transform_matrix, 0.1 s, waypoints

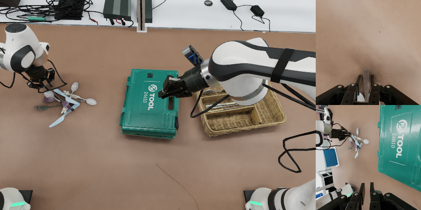R 352 -52 290, -2 71 -71, 3 -71 -71, 15. L 541 506 12, 0 0 -100, 72 -70 0, 22. Camera -2 2 903, 45 -5 -89, 0 -100 6
right matrix: 0.999 0.025 -0.023 0.352 0.034 -0.705 0.708 -0.052 0.002 -0.708 -0.706 0.290; gripper: 0.015
left matrix: 0.698 0.716 0.002 0.541 0.716 -0.698 0.001 0.506 0.002 0.001 -1.000 0.012; gripper: 0.022

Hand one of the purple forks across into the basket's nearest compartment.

right matrix: 0.999 0.026 -0.025 0.351 0.037 -0.705 0.709 -0.051 0.001 -0.709 -0.705 0.291
left matrix: 0.698 0.716 0.003 0.541 0.716 -0.698 -0.001 0.506 0.002 0.003 -1.000 0.011; gripper: 0.000
